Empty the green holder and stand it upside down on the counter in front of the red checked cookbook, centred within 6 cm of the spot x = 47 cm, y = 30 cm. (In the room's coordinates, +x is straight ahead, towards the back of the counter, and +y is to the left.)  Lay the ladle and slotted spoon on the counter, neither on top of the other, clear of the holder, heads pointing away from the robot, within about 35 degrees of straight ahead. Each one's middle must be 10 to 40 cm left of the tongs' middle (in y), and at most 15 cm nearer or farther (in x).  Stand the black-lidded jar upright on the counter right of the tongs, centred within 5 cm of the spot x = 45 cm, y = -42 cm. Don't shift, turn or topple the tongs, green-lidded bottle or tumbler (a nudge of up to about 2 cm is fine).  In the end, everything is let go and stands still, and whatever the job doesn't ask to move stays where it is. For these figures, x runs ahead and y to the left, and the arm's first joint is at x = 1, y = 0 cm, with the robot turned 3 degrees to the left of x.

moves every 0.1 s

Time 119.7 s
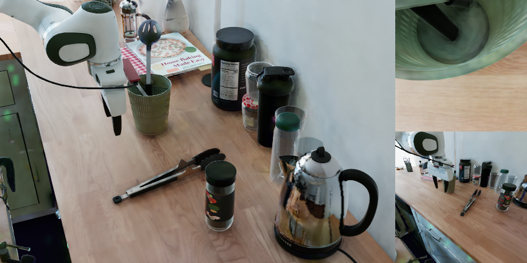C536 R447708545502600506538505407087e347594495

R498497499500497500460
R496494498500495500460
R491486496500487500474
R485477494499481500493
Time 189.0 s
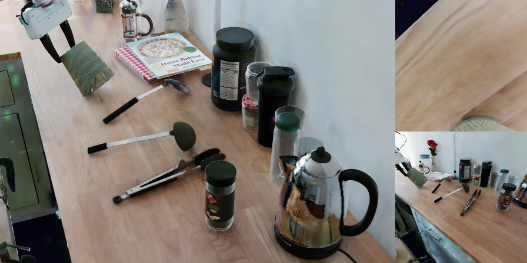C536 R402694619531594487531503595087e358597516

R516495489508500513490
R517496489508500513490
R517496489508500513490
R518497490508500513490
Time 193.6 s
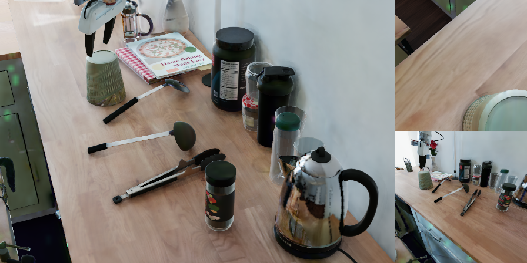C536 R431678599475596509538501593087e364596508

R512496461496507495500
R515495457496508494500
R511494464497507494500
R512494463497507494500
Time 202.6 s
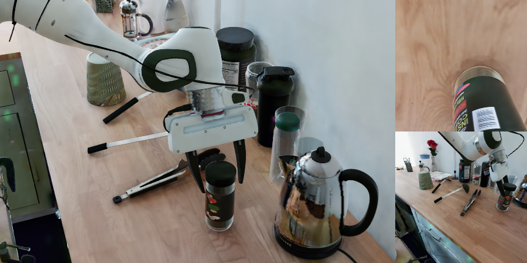C536 R518698470517588456593500536087e393606498

R495513493
R496512493
R496509494
R495506494
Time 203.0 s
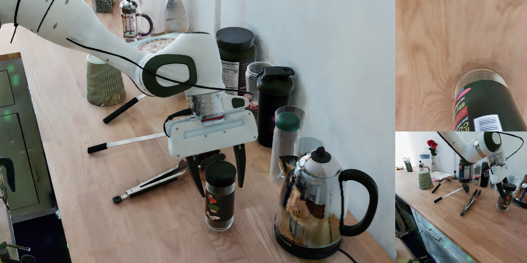C536 R518700469517588456593500536087e394606498

R495504495
R495503495
R495503495
R495503495
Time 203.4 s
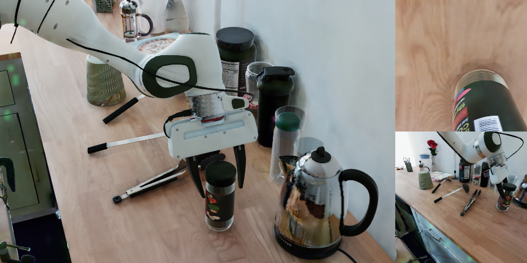C536 R518701469517588456593500536087e394606498

R495502495
R496501497
R496499499
R497497500
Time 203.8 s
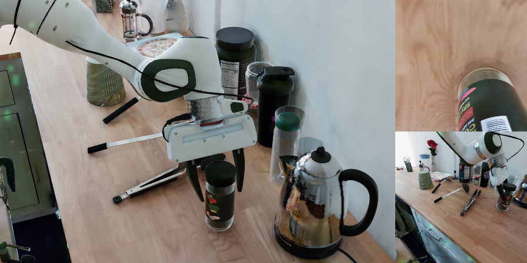C536 R517702468517588456593500536087e394606497

R497497501
R498497501
R498498501
hold
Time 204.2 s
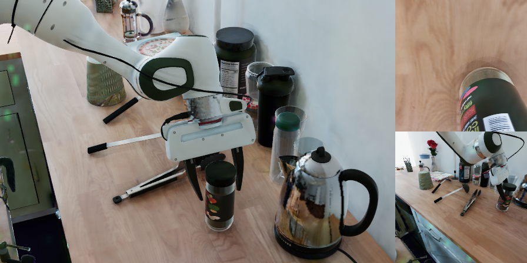C536 R517701468517588456593500536087e393606497

hold
hold
hold
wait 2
R501500501500500501460
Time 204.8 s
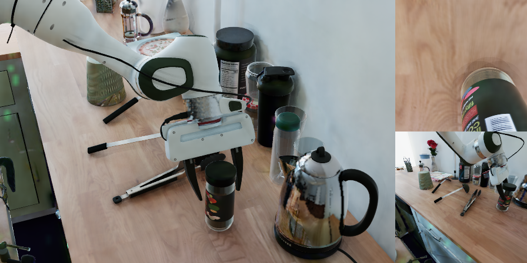C536 R516701468517588456593500536080e392605497

R501500501500500501460
R501500501500500501460
R501500501500500501460
R501500501500500501460
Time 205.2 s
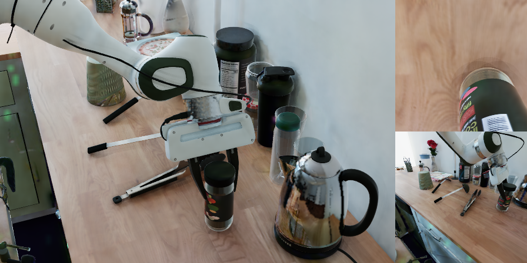C536 R516701468517588456593500536065e392605497

R501500501500500501460
R501488501
R501476500
R492470489
R483467478
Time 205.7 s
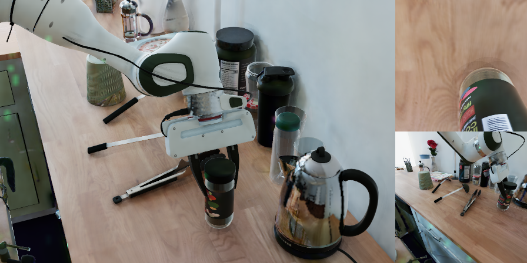C536 R516698467517588456593500536065e391605497

R481472476
R473480468
R467487464
R464492462
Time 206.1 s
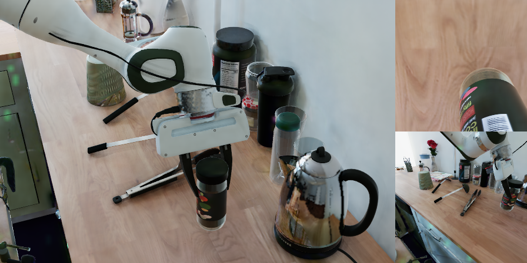C536 R511693459515588455594501535065e386602495

R463492461
R464491461
R465491462501497498490
R467493464500497497490
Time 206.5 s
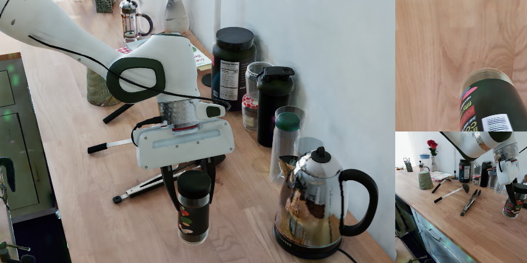C536 R501692447514589456594502534065e380599492

R469496467500497497490
R473497472500497497490
R480497480501497498490
R487502487500498498490
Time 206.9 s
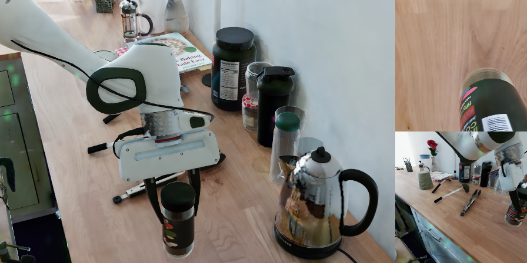C536 R494693440514589456594502534065e375598491

R493506492500498498490
R496508494500498498490
R497508494500498497490
R498507492500499497490
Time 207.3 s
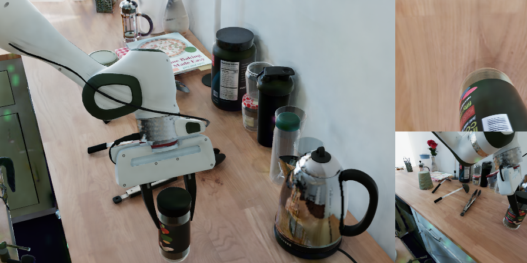C536 R492696440514589456593502535065e374598490

R499504492500499497490
R500504492
R502505493
R502506493
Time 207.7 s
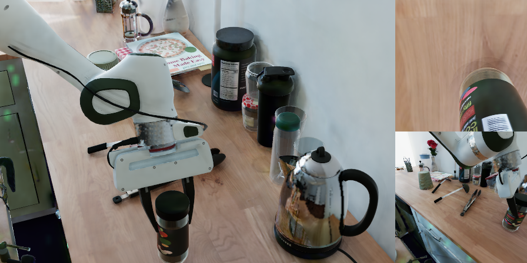C536 R491698439515589457593502536065e374598490

R503505493
R503503493
R503500492499500497490
R503499492499500497490
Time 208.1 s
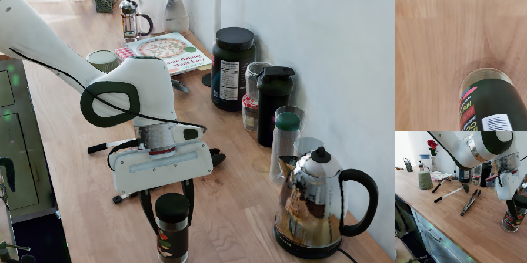C536 R491699440515589457593502537065e374598490

R503498492499501497490
R503498493499501497490
R502498494
R502499496
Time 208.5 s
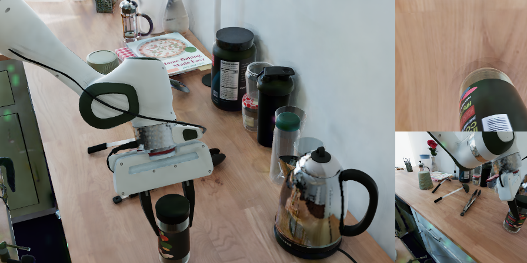C536 R492699438516588456593501536065e374598490

R501500498
hold
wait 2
R500505501
R500509501
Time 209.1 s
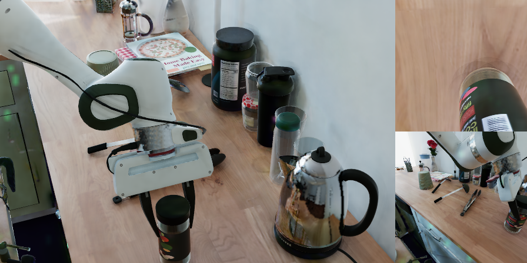C536 R492699438517588456593500536065e375598490

R500508501
R500506500
R500502499500500500523
R500500499500500500523
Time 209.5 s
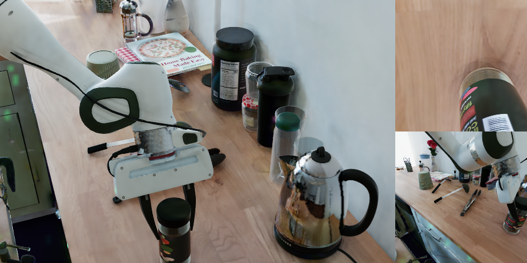C536 R492701438517588456593500536075e375598490

R500500499500500500519
hold
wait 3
R499493502
R498486504
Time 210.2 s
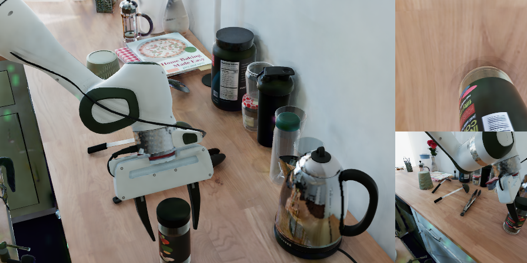C536 R492701438517588456593500536086e375598490

R496467509
R494449514
R491435519
R489428523
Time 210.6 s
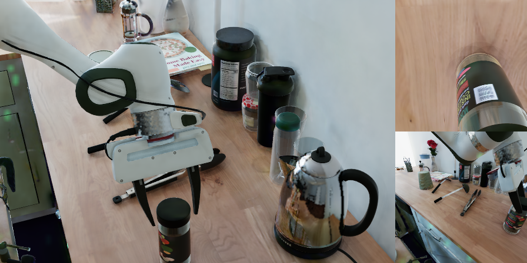C536 R492688439519587454594498535086e370597490

R489441523502499503500
R489456520503499503500
R491478516503499504500
R494492512503499504500
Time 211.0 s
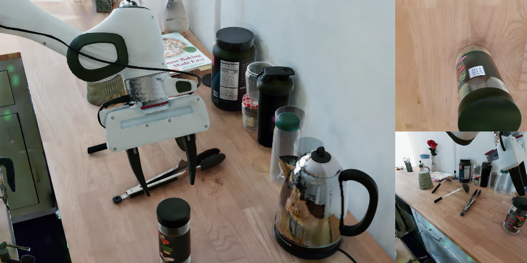C536 R491674442520586454594497535086e362595491

R495500511503499504500
R496502510503499504500
R496502510503499504500
R496502510503499504500
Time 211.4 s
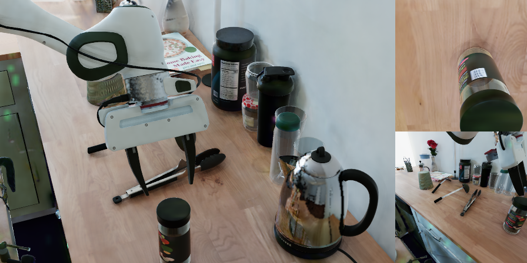C536 R490674442519587455594498535086e362595491

R498500509502499503500
R500499506
R501498503
hold
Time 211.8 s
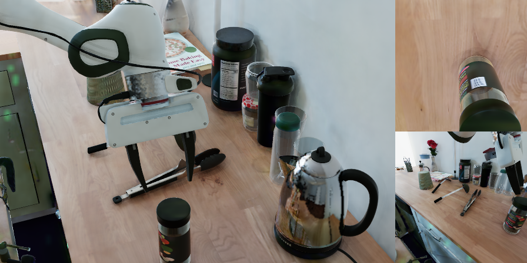C536 R490674445517588456593500536086e362595491

hold
hold
hold
hold
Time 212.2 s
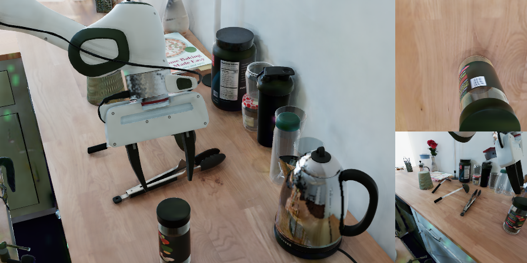C536 R490674445517588456593500536086e362595491

hold
hold
hold
hold
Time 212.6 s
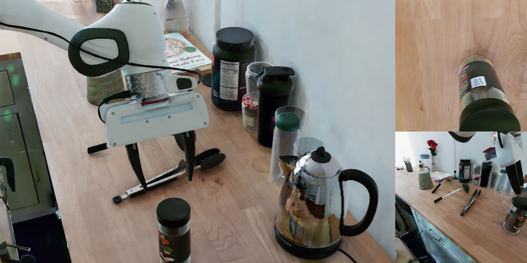C536 R490674445517588456593500536086e362595491

hold
hold
hold
hold
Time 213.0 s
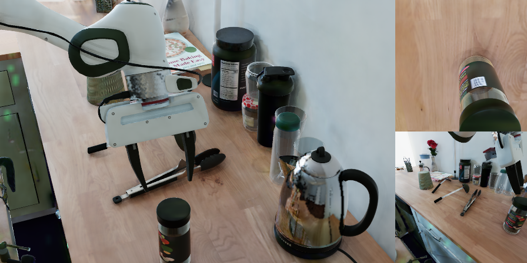C536 R490674445517588456593500536086e362595491

done
